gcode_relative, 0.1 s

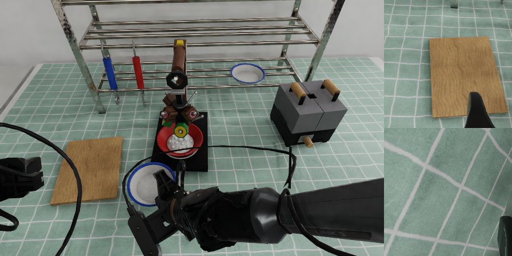R 246 84 47, 52 37 -77, 64 43 64, 4. L 228 292 215, 79 0 -61, 0 -100 0, 34. Camera 0 29 528, 69 -2 -72, -3 -100 -1

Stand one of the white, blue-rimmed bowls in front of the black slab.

T1 G91 G1 X0.0 Y1.4 Z-0.8 A0.0 B0.0 C0.0 S0.0
T2 G91 G1 X0.0 Y0.0 Z0.0 A0.0 B0.0 C0.0 S35.3
